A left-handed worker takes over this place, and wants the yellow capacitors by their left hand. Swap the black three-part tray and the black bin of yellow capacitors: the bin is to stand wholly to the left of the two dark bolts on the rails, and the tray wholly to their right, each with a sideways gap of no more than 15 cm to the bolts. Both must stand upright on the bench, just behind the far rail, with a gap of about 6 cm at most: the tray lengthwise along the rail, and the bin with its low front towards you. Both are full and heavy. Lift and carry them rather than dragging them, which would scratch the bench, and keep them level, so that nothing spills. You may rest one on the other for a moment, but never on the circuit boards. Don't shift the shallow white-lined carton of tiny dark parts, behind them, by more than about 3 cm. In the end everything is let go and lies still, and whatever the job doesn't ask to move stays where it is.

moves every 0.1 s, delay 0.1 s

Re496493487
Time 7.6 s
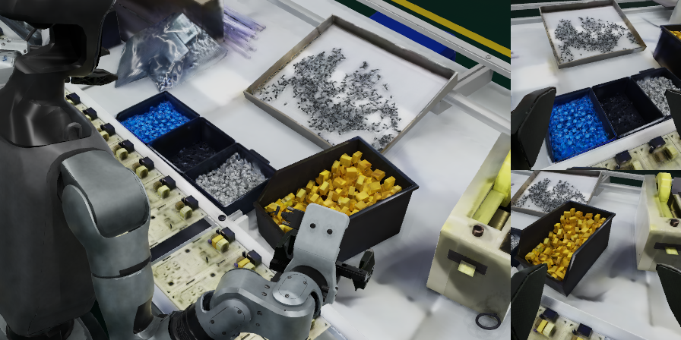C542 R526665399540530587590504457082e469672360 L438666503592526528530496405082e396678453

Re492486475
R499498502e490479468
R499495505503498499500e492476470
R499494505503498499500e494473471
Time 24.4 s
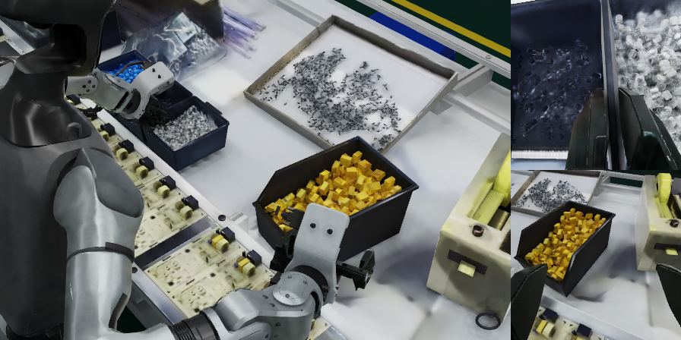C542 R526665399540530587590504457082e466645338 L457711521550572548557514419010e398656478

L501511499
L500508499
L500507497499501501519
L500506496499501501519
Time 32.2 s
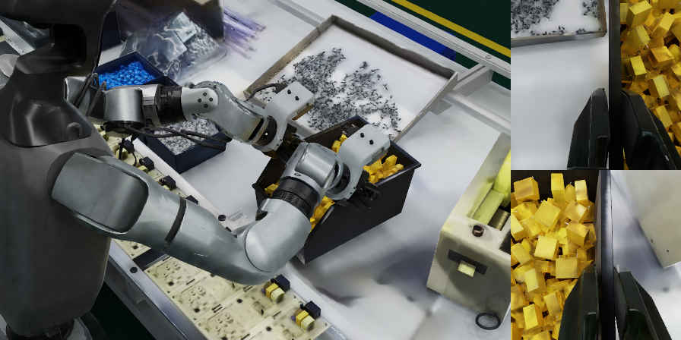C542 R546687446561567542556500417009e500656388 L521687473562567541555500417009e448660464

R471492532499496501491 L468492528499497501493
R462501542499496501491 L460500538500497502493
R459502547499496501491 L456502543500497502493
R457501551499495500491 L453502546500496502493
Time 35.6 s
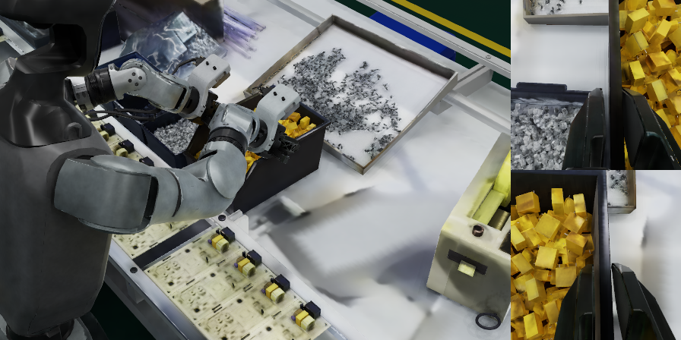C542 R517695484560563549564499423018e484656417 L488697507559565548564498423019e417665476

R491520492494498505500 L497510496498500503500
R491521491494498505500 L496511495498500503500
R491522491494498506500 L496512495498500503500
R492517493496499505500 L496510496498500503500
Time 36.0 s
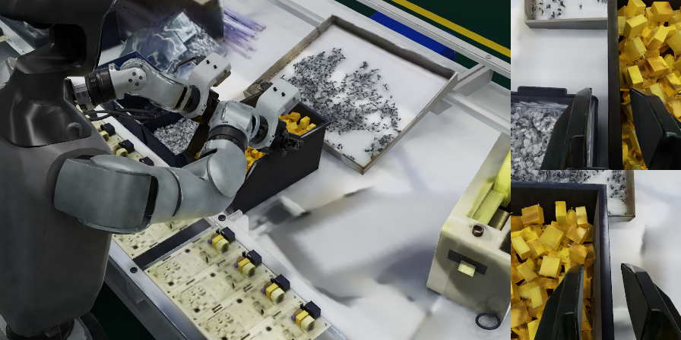C542 R517695484561563549564498423027e484656417 L488697507559564548564498423028e417665477

R495495496498500503500 L497492498
R497475498 L498476499500501501500
R502462494502499501500 L498462500
R506459488503499500500 L496460501501501499500
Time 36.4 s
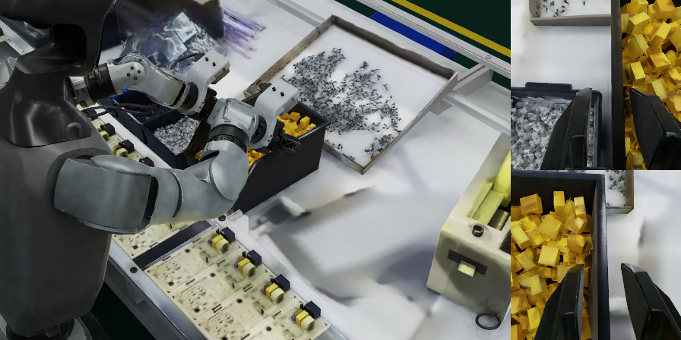C542 R516692482559565547564497424027e486656415 L487694507557566548564500423028e417664477

R518466469503499500500 L485476505
R525474454502498500500 L476492509501501499500
R532477441503498499500 L465504515
R535475437504498499500 L461505519501501497500
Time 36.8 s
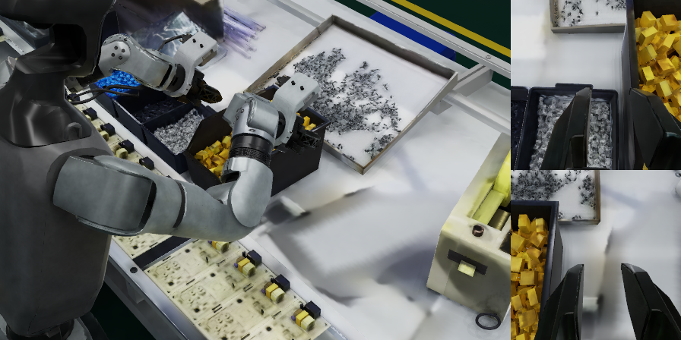C542 R525682469560564548564497423027e493657404 L480688509557567548564501423028e411660479

R536473438504498499500 L455513525502501496500
R533475442504497500500 L453525526502501495500
R525480456504498500500 L460522525503500495500
R519485468504499500500 L469516524504500496500
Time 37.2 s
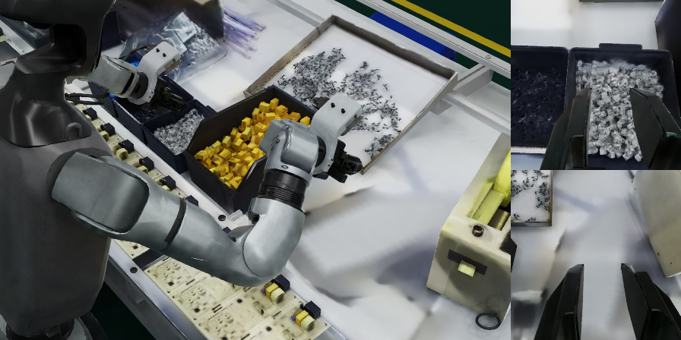C542 R538675446561562549565497424027e500656386 L463698516558567546563499422028e397658476

R508491486503499501500 L485504516504500497500
R506494492 L492500510503500499500
R502497498 L498497505
R503498497 L497499504
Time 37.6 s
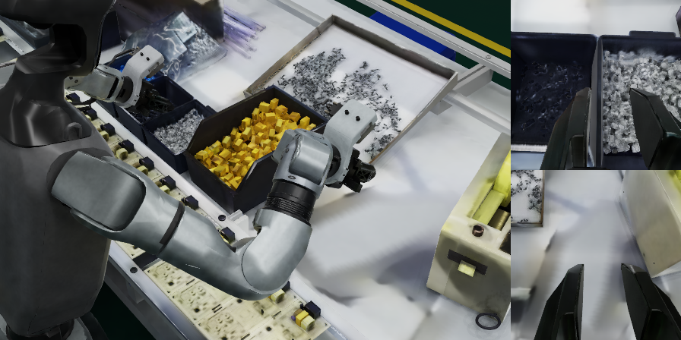C542 R540673442560561552566499425027e501654380 L458700520560564547562499422028e393658474

R503498497 L497499503
R503498497 L497499503
R502499497 L498499502
R501500498 L499499502
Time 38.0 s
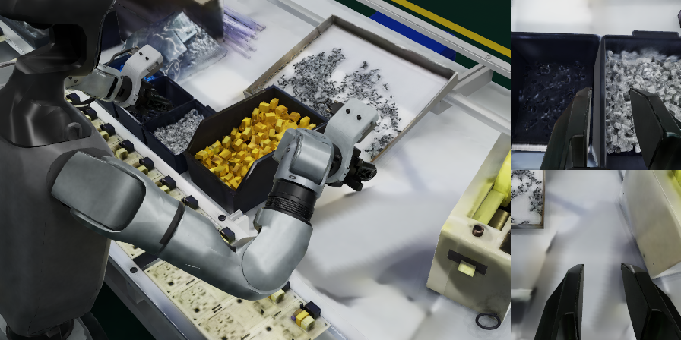C542 R541672441560561552566500425027e501654380 L457700520560564548563499422028e393658474

hold
hold
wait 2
L499508500
L499517501
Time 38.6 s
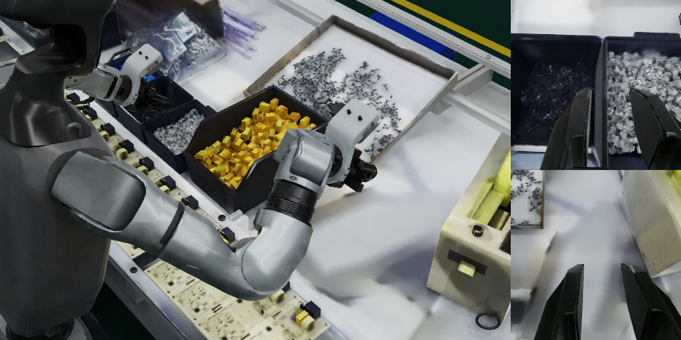C542 R541672441560561552566500425027e501654379 L457700521560564548563500422028e393658474

L499528501
L499535501
L498530502
L498525500
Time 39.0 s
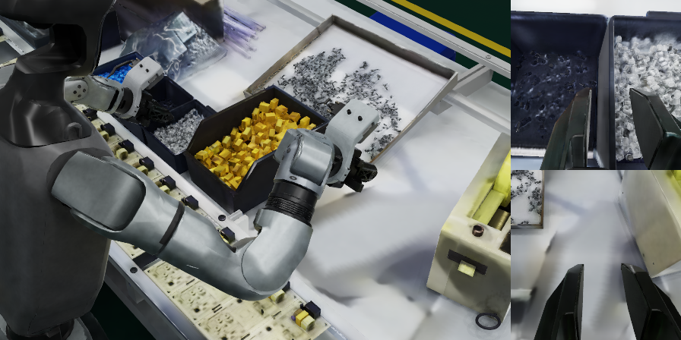C542 R541672441560561552566500425027e501654379 L457709522560563549563499423028e395662473

L499514500500501500473
L501507498500501500473
L501503498500500500486
L500503499500499501492
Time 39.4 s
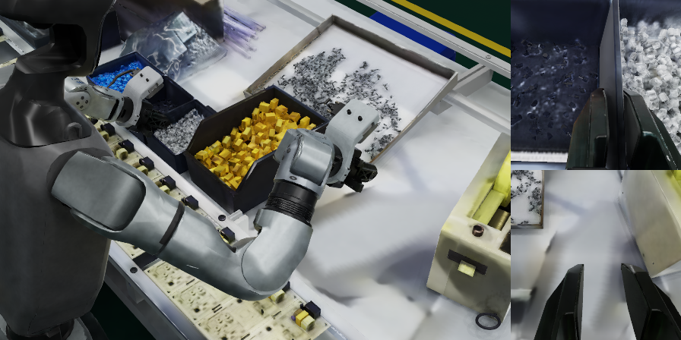C542 R541672441560561552566500425027e501654379 L456713522561563548562498422010e397664472

L500503499500499501492
L500503499500500501492
L500497500502501504492
L500490502505502506492
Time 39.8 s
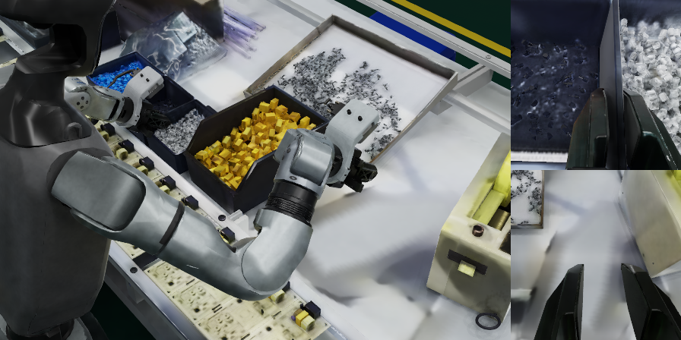C542 R541672441560561552566500425027e501654379 L457713522561563548563499422010e396664472

L500484503506503508492
L502478505508503507491
L505473508509503505491
L509468511510503503492
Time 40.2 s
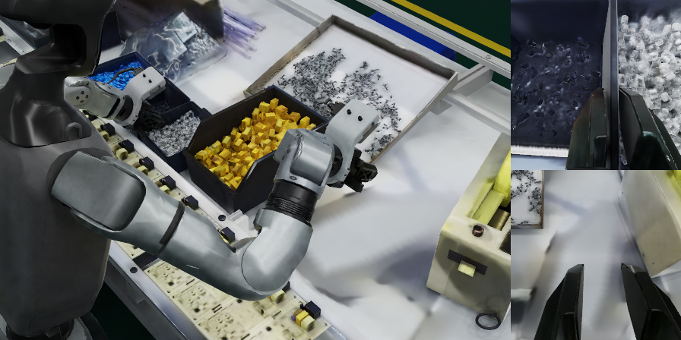C542 R541672441560561552566500425027e501654379 L454713520553570548560509420010e396662473

L512469511509502499492
L514471512508501496492
L515472514509500493492
L514472516509500493492
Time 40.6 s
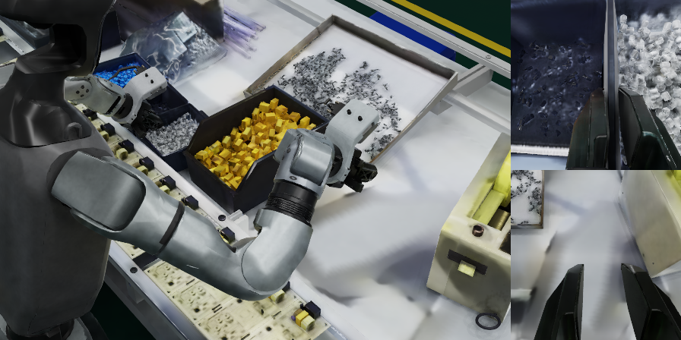C542 R541672441560561552566500425027e501654379 L453712519550573547557514419010e395660474

L514472516509500493492
L514472516509500493492
L513475515508500493492
L510481511506500494492
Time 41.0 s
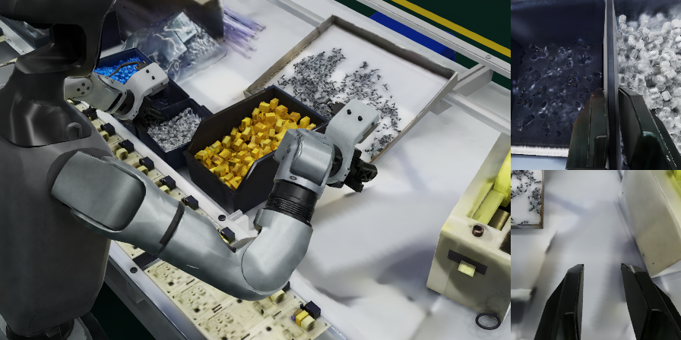C542 R541672441560561552566500425027e501654379 L455709521551570549557515419010e396660475

L505489507504500497492
L500496503
hold
hold
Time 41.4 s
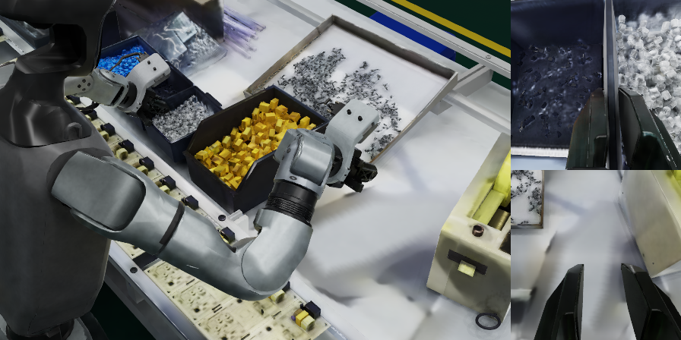C542 R541672441560561552566500425027e501654379 L457705523554566552557516420010e396659475

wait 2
L499492503499499500492
L499483506498499500492
L500470509496498500492
L503461511495498499492
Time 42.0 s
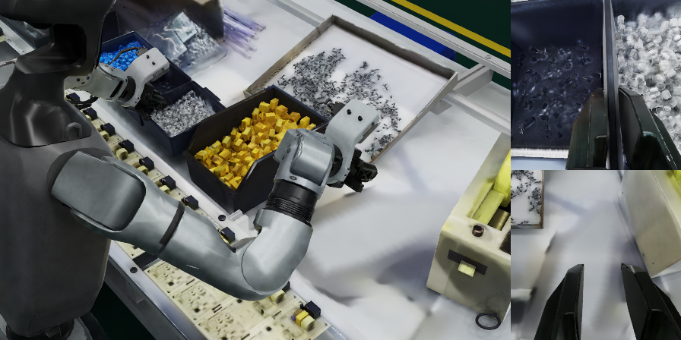C542 R541672441560561552566500425027e501654379 L456702525552567552558517420010e396657477

L507454511495499498492
L508453510495499499492
L510461505495499500492
L509469502496499500492
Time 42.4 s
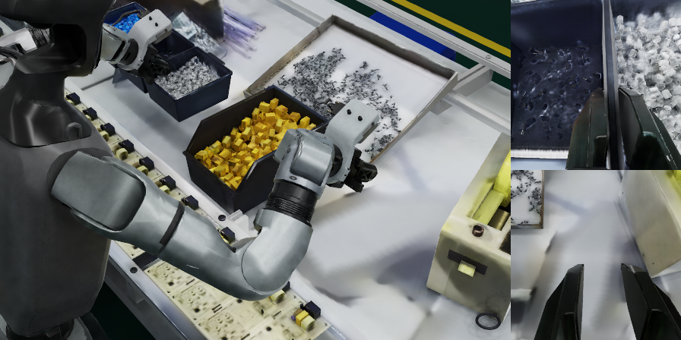C542 R541672441560561552566500425027e501654379 L459684530553567552559515420010e399650481

L511482494496499501492
L512490489496499502492
L521498478497499502492
L529502468497501501492
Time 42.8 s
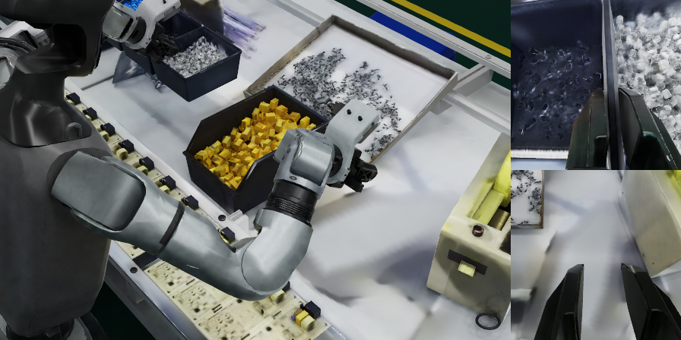C542 R541672441560561552566500425027e501654379 L463676529552567553561514422010e404648483

L539504456497502500492
L543501452498502500492
L545499451
L545500449
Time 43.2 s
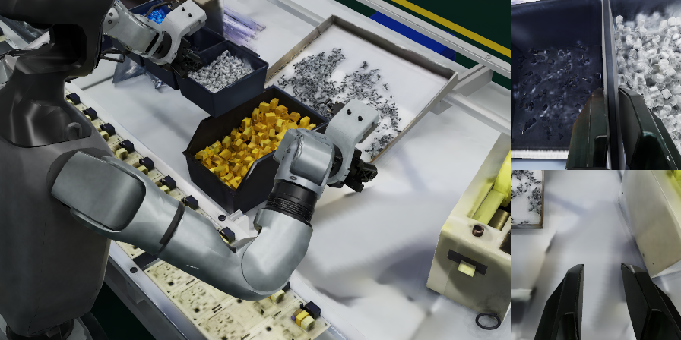C542 R541672441560561552566500425027e501654379 L477676517552567552562512422010e414654483

L545504447499503503492
L545504446499504504492
L543506448499504504492
L538508452501505505492
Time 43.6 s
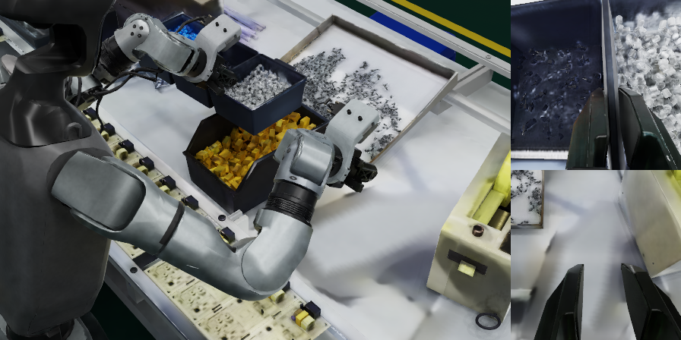C542 R541672441560561552566500425027e501654379 L492675501553567553564510424010e429659478

L532509458502505505492
L530509461504506504492
L525507466504506503492e524503480
L520506472504506503492
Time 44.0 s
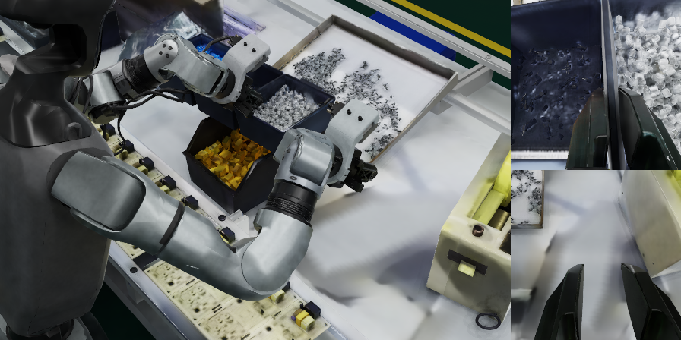C542 R541672441560561552566500425027e501654379 L502678489551569552565509425010e439660472

L514503479504507504492
L509500486505507503492
L507498487505508503492
L507498485504509503492
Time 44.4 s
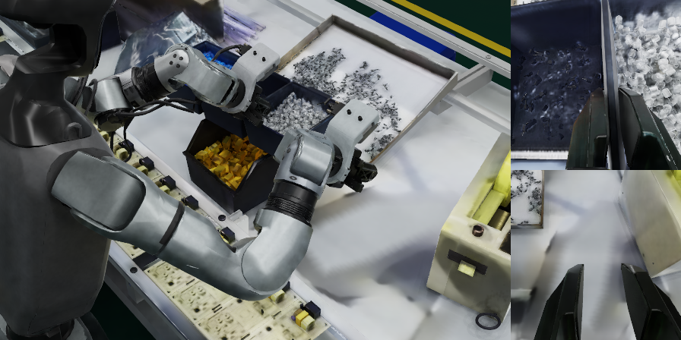C542 R541672441560561552566500425027e501654379 L505679487549569554567509426010e442661469

L507499484503510503492
L507499484503510503492
L506499486502508502492
L504499490501505501492
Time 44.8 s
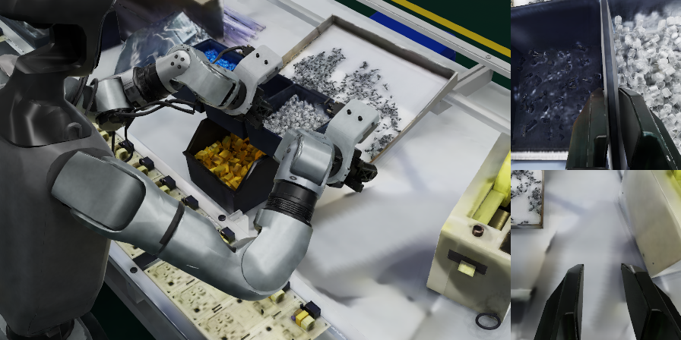C542 R541672441560561552566500425027e501654379 L506679485550568553563512423010e443661469

L502499495
hold
hold
hold
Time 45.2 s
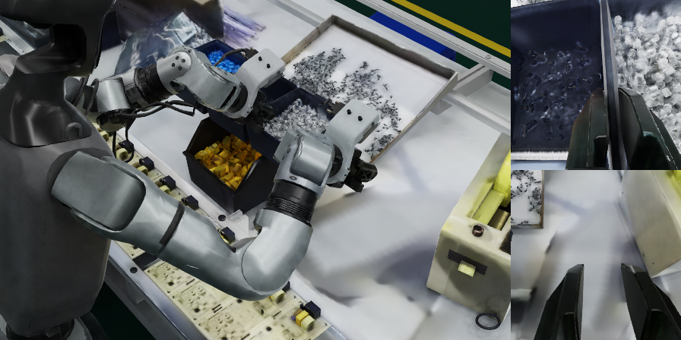C542 R541672441560561552566500425027e501654379 L507679483552568551560513421010e443661469

L501504498500502501492
L502509495500505502492
L502513495500505502492
L500515498
L498513503
L498510504
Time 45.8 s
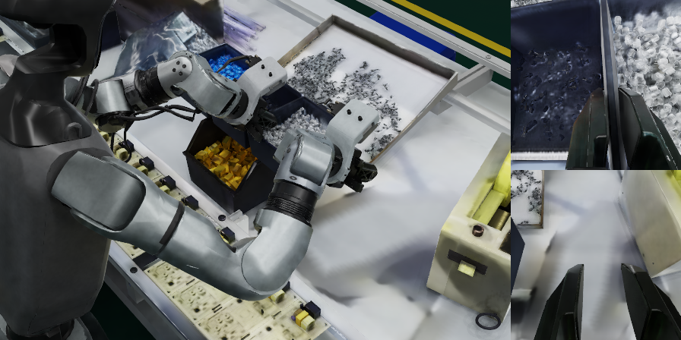C542 R541672441560561552566500425027e501654379 L508682481554569548555514418010e443661468

L499506503500498500519
L499505503500498500519
L497510499497500502515
L493521497495500505500
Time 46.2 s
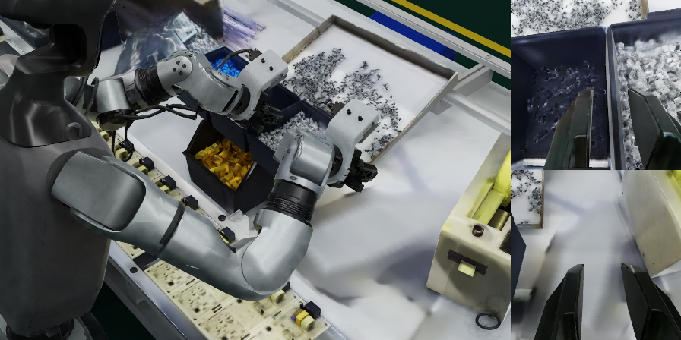C542 R541672441560561552566500425027e501654379 L509678483556564553558516420026e444660469

L493521496495500505500
L494521495495501505500
L495517496496501504500
L497497498497500499500
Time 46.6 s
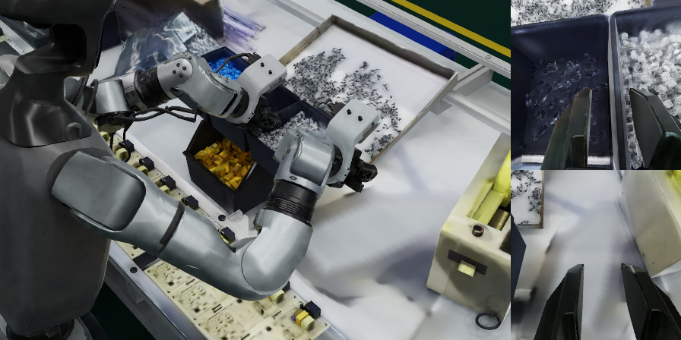C542 R541672441560561552566500425027e501654379 L508681483554566552558516420028e443661469

L498478499497499494500
L495465502497499490500
L492460505498499488500
R495500506 L478471514500499489510
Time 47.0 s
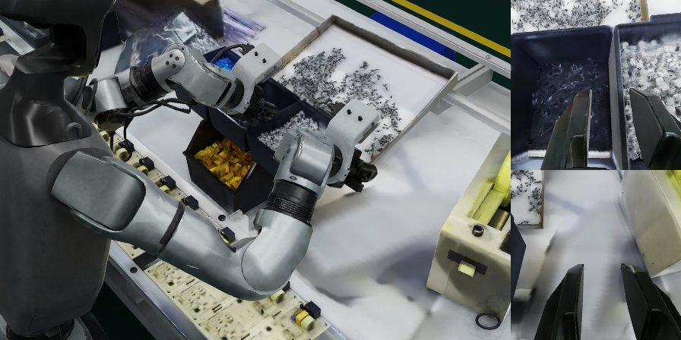C542 R541672441560561552566500425027e501654380 L506674483557564551560510420028e441661470

R489500513 L466482521501499491510
R476499529 L450490531502499493517
R467499539 L444490533503500492513
R458499549499500501500 L438491537503500492518
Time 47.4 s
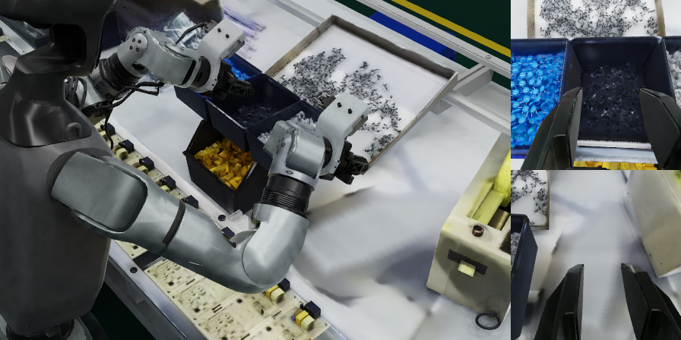C542 R536672447560561552565500424027e500656385 L492669493561558554563506423045e429663475

R454499552 L439489537504500490512
R452500554498500502500 L439487540504500490518
R453502553 L438485543505499490513
R459502547497502500500 L442485542506498491515
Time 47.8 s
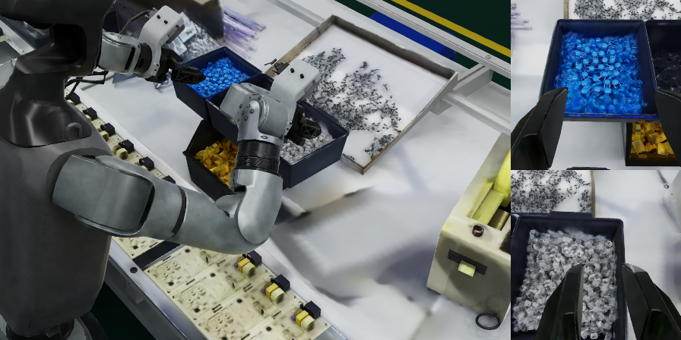C542 R520671466558562553566502425027e495657403 L470669506566553554563501422067e405664476

R464502543498502499500 L447485540506497492510
R476501529498502499500 L461488530505497494508
R483501521 L472488524505497496500
R491500511 L485493513503498498500
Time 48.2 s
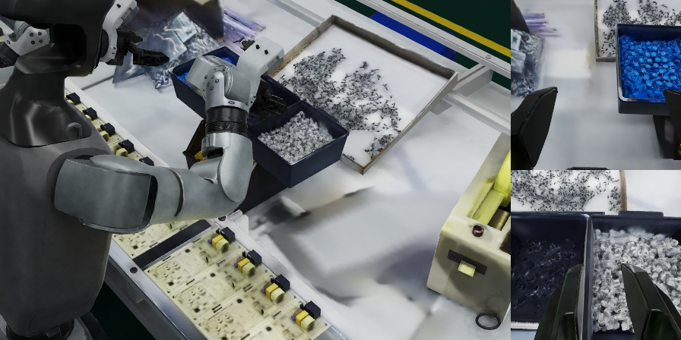C542 R509671480558564550564501423027e488654415 L454666517569545557564499423080e391662470

R495499506 L491497508
R496498503 L495500504
R496497503 L495501503
R496497503 L495501502
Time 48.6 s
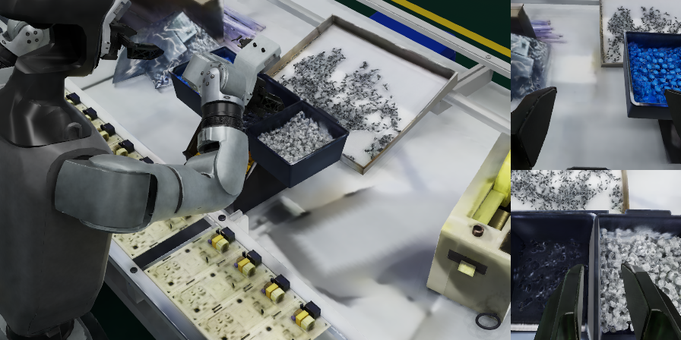C542 R508672481559564549564500423027e486653417 L452665519570542558564499423081e389662469

R497498503 L495502502
R497498502 L497501502
R499499501
hold
